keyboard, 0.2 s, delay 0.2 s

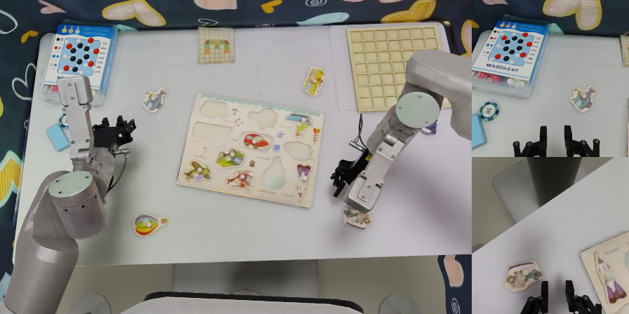R 207 772 145, -26 87 -42, -84 1 54, 22. L -251 728 278, -9 66 74, 99 -1 13, 22. Camera 839, -1 96 28, 100 1 0

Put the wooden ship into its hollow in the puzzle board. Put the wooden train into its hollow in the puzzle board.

R> d8 f4 s8 i2 q5 l1 L> a25 f2 s11 k1 e3
